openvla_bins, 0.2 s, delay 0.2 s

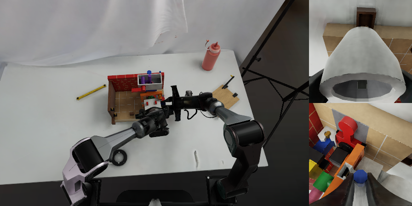R 47 4 917, -75 4 66, 13 99 8, 14. L -4 45 885, -7 -7 99, -99 12 -6, 78. Camera 940, -1 -42 -91

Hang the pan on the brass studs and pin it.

128 128 128 128 128 128 63 128 128 128 128 128 128 94
